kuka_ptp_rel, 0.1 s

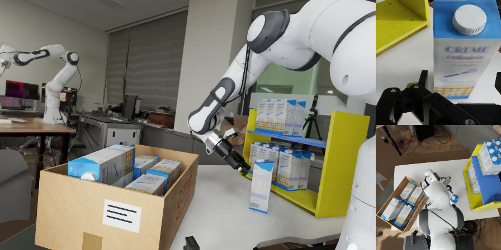R joints -6 53 14 -85 -45 87 -25, 529 -120 138, -54 -64 -54, -77 64 0, 87. Camera -176 382 359, 96 -29 -7, -28 -95 12

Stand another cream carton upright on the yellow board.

PTP_REL {A1 -0.28, A2 -0.07, A3 -0.12, A4 -0.70, A5 -0.27, A6 0.67, A7 0.14}
GRIP(87.8)
